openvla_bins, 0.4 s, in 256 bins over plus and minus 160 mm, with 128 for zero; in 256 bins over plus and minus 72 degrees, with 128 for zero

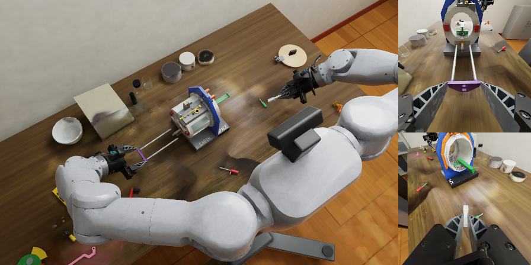R 316 -142 1173, -72 34 60, -4 -89 46, 5. L -220 90 1110, 65 -18 74, 59 73 -34, 62. Camera 1134, 0 -42 -91

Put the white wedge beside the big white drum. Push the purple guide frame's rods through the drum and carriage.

52 151 102 129 93 129 0 138 120 134 127 128 128 66
